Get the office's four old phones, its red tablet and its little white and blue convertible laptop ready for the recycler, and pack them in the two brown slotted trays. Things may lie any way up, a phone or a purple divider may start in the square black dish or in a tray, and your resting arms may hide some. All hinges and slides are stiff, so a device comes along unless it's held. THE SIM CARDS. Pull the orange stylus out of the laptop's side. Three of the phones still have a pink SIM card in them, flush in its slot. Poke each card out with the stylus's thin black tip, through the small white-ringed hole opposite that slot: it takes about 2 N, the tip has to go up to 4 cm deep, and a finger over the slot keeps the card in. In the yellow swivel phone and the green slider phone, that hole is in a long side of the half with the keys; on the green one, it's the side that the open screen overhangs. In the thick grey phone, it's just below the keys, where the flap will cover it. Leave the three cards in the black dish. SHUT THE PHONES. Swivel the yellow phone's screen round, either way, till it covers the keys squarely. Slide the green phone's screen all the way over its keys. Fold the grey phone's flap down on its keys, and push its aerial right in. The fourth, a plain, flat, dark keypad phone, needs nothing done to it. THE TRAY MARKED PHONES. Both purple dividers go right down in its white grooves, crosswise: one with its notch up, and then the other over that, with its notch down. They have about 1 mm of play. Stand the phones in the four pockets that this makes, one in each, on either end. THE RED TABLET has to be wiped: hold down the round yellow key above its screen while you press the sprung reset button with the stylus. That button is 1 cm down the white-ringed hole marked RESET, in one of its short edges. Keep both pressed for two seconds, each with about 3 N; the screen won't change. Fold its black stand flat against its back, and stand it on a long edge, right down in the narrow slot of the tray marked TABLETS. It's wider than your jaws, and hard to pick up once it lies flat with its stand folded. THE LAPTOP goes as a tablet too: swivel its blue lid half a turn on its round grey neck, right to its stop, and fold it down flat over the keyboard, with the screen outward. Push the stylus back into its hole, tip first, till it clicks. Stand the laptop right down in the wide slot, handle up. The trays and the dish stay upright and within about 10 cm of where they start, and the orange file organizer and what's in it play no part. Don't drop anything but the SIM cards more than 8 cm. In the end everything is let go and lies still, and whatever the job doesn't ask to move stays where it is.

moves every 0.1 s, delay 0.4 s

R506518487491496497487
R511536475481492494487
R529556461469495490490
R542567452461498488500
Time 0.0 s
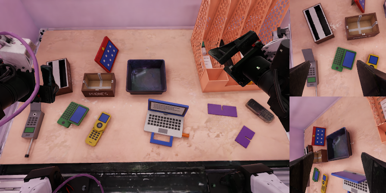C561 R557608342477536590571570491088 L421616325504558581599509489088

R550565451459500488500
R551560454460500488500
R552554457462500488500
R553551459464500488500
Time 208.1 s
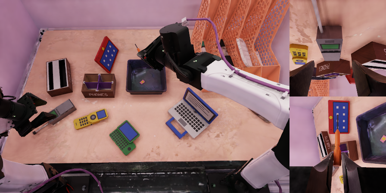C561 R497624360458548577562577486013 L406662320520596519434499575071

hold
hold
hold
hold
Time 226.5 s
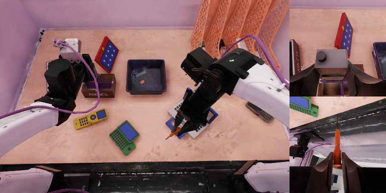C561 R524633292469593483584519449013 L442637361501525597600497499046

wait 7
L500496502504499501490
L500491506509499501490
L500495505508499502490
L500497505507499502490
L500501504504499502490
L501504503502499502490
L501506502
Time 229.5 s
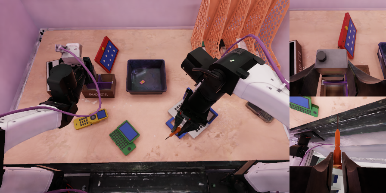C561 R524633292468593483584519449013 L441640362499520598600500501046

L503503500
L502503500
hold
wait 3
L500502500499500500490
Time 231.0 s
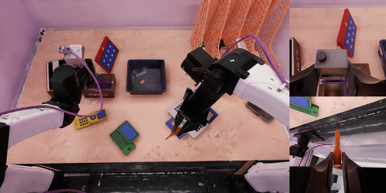C561 R524633292468593483584519449013 L442642362499522597600500501046

L499508501
L500508501
L500507501
L501506501
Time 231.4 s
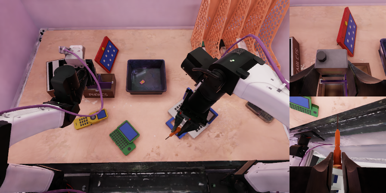C561 R524633292468593483584519449013 L442644362499523597600501501046

L500506501
L500505501
L500506501
L500506501500501499490
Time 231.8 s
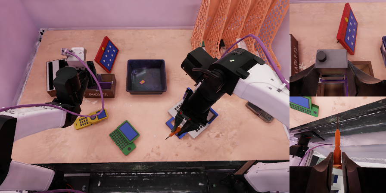C561 R524633292468593483584519449013 L442647362499524597600501501046

L500505501
L500506501
L499507501
L499507501
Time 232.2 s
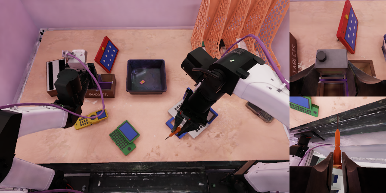C561 R524633292468593483584519449013 L442649362499524597600501501046

L499507501
L498507501
L498506501500500499490
L498503501
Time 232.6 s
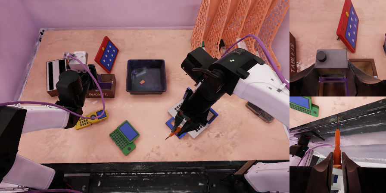C561 R524633292468593483584519449013 L442651362499525597600501501046

L498503501
L498503500
L498503500
L498503500
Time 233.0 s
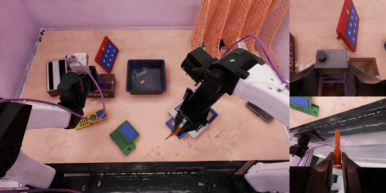C561 R524633292468593483584519449013 L442653362499524597600501501046

L498503500
L498503500
L498503500
L498503500
L498503499
L499503499
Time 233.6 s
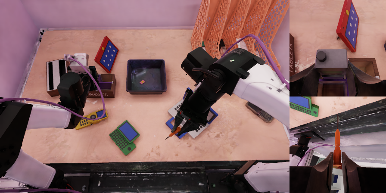C561 R524633292468593483584519449013 L442653363499524597600501501046

L499502499
L499502499
L499503499
L499502499
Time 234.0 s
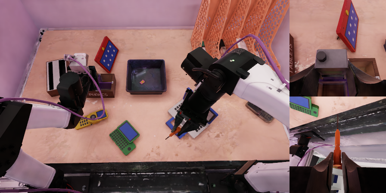C561 R524633292468593483584519449013 L442653363500524597600500500046

L499502499
L499502499
L499502499
L499502499
L500502499
L500502499
L500502499
L500502499
L500502499
L500502499
L500502499499500500515
L500502499499500500515
L500502499499500500514
hold
L501497501
L501496502
L501496502
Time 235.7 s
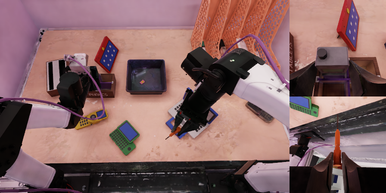C561 R524633292468593483584519449013 L441654362499525597600500501059

L499499492499499501500
L497502482497498502500
L493504464495494500500
L490501451494491498500
L491492452490483488500
L493487458486476479500
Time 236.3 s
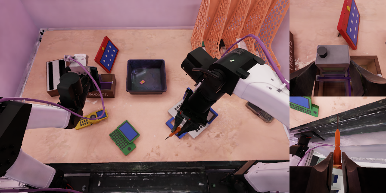C561 R524633292468593483584519449013 L441655361499527596600501501060

L496486463481471471500
L498489464476469466500
L498497459471467463510
L498504452467466462510
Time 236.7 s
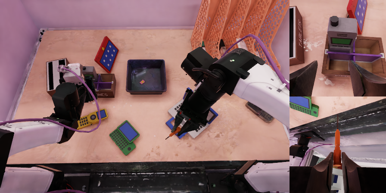C561 R524633292468593483584519449013 L438656350493532594600498508060

L496509448465465462508
L496508448465464462500
L494506452467463462500
L497506456469463462500
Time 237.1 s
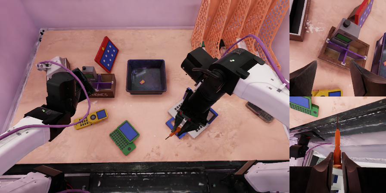C561 R524633292468593483584519449013 L438647341482552584586467538065

L499511459470465462500
L501513461471466462500
L501515467473467462500
L501514474476468462500
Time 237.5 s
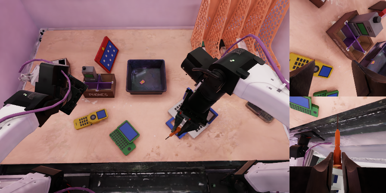C561 R524633292468593483584519449013 L436647331483578560552456573069

L498519476478470464500
L495524474478472467500
L495529470479477474500
L496532467479481480500
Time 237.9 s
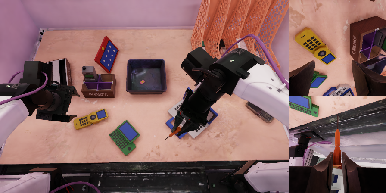C561 R524633292468593483584519449013 L433653321497594534506467594069

L502520475485490487500
L506509483491495491500
L508501489495499494500
L508500490496500495500
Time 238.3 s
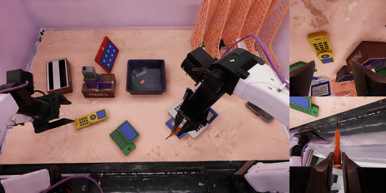C561 R524633292468593483584519449013 L427661316515597519469487594069

L507500490496500496500
L506500490495500496500
L506500490495500497500
L504500492496500498500
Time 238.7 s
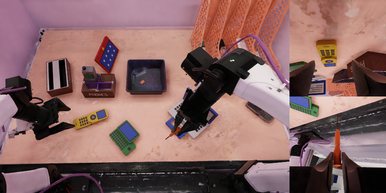C561 R524633292468593483584519449013 L427665313520597514462495593069

L503501495
L502501497
hold
hold
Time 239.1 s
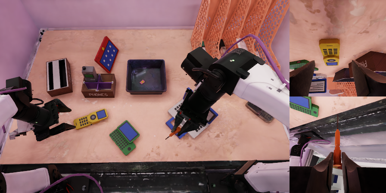C561 R524633292468593483584519449013 L428665312522597512462497593069

hold
hold
hold
L502509501
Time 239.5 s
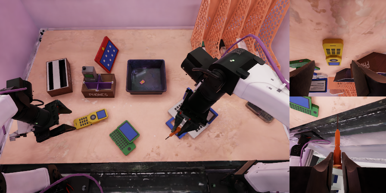C561 R524633292468593483584519449013 L428665311524597510462500592069

L503516502
L504520503501501500500
L502518508
L500514511504501501500
L500511512505501502500
L499507511505501501500
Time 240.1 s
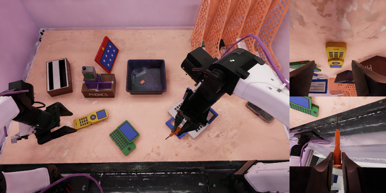C561 R524633292468593483584519449013 L429668309525597507461503592069

L500506509504501501500
L500506509504501501500
L501508508503501501500
L501509507503501501500
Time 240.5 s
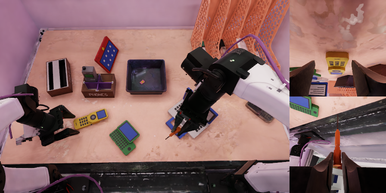C561 R524633292468593483584519449013 L430672309525597507461503592069

L500506507503501501500
L499503508504501501500
L499501508504501501500
L499500507503501501500
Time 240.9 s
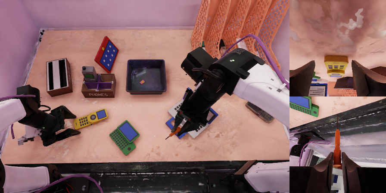C561 R524633292468593483584519449013 L430675310525597507461503592069

L500500506503501501500
L500500506
L500500505
L500500504
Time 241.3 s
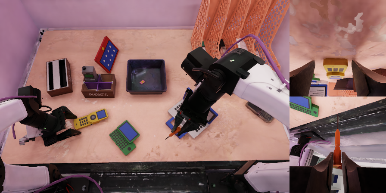C561 R524633292468593483584519449013 L430676310525597508461502592069

L500500502501500500460
L500500500500500500460
L500500500500500500460
L500500499499500500460
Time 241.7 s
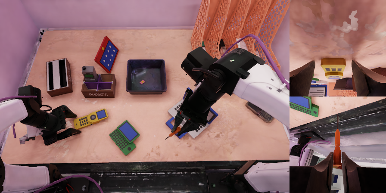C561 R524633292468593483584519449013 L430676311524597510462500592069

L500500499499500500460
L500500499500500500460
hold
hold
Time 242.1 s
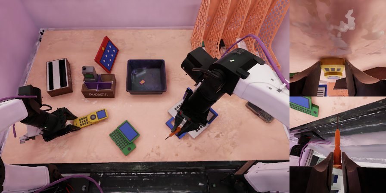C561 R524633292468593483584519449013 L430676312524597511462499593044

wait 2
R498492514498509501490 L502491493496500499490
R496485527496519503490 L504481486493500498490
R495475549496528505490 L503473488495503499490
R495472562495533506490 L501467495500507501490
R494471568495534506490 L503463500507515504490
R494471568494534507490 L507464499511523505490
R495471567494534507490 L515460500517534509490
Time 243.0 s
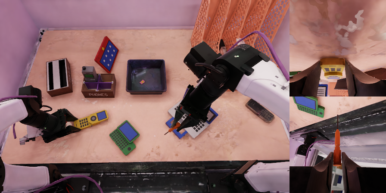C561 R523630297464592488578523442013 L431675309525597506462504592044

R496471568494535507490 L520455503522542512490
R497473567495533507490 L523452508526548515490
R497474567496530507490 L523451510527550516490
R498480556498523506490 L523454511527550518490
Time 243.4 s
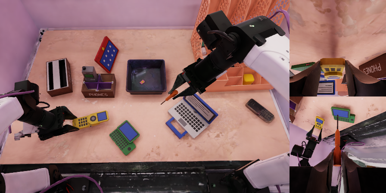C561 R521620316456590500557528423013 L432668308524597507470500596044

R499486546499516504490 L522456512527550519490
R501497527498510501490 L524457514528550520490
R501502515498506500490 L524456517530550521490
R503507507497504499490 L526456521532549521490
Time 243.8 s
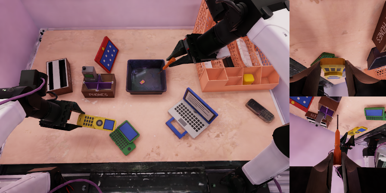C561 R519608340450585517525533409013 L441654310518596521521475595044

R503508505497503499490 L527455525534549521490
R503508505497503498490 L529454530537548521490
R503508505497503498490 L532452534539547520490
R503508505498503498490 L534453535541546521490
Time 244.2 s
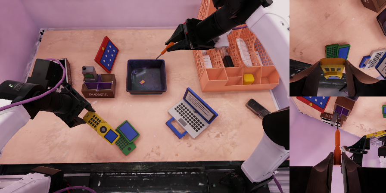C561 R518604347449583523516535408013 L451645311517593533569465564044

R502506505 L535454536541545521490
R501503503 L537456537542544521490
R500502502 L539456538543543520490
L542456538545542520490
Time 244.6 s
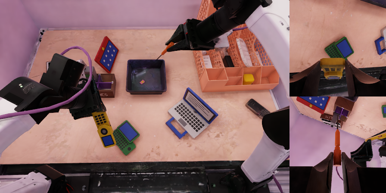C561 R518604348450583522515533407013 L461637313520586546595471512044

L545455538546541519490
L546457538548539518490
L544462537549537519490
L542467535550535520490
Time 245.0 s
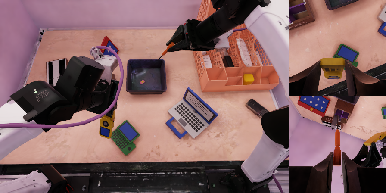C561 R519605348451584522513533406013 L472631318529576558592495461044

L542467534552534520490
L542467534554533519490
L542467533556532518490
L539469532555528516490
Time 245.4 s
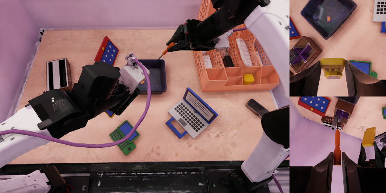C561 R519605349451584523513533406013 L483626323541563566569526433044

L537470530553525514490
L535466527550523510490
L534462524549521506490
L531461522547519504490
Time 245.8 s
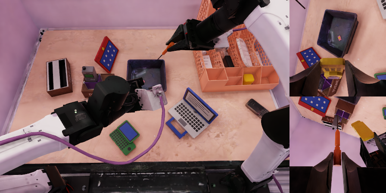C561 R518606349451584523513533407013 L494630329553548570526569433044

L529463520546517503490
L523467521544514502490
L518470522543512502490
L515471523541510501490
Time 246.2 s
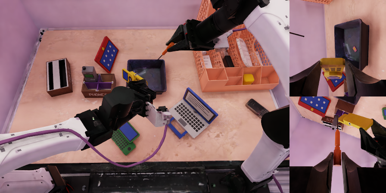C561 R518606349451584523513533407013 L502635334562536569495590457044

L513471521539509500490
L513473519536508499490
L512475517534508498490
L509484521528505498490
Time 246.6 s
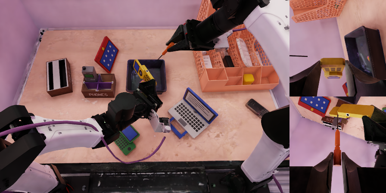C561 R518606349451584523513533407013 L509641338570526567478596485044

L506490526524503497490
R496502504502499501490 L505478524521501494490
R492506509504499502490 L504464519519500491490
R492512507502499501490 L504454513517500490490
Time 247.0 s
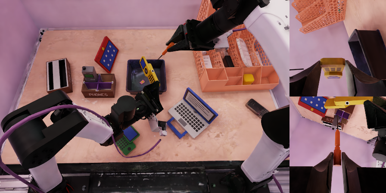C561 R518606349451584523513533407013 L512650341574521564467594507044

R494515503499499500490 L504455511514500490490
R495508500 L503458511513499490490
R495503499 L503459511512499490490
R495500499 L502462510512499491490
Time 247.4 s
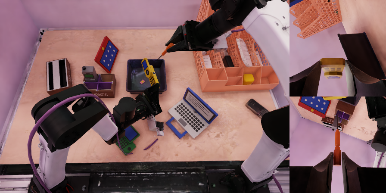C561 R518608350451584523513533407013 L513656345575520563463592514044

R496499499 L500470507509499493490
R496499498 L499479503506499495490
R496499498 L500487500503500497490
R497499499 L500491500
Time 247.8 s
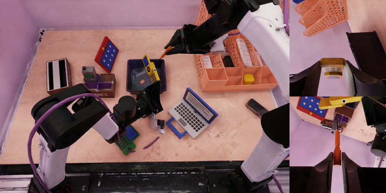C561 R518611351451585522513532406013 L514652346575515564466592519044

L500494500
L500495500
L500496500
L500497500
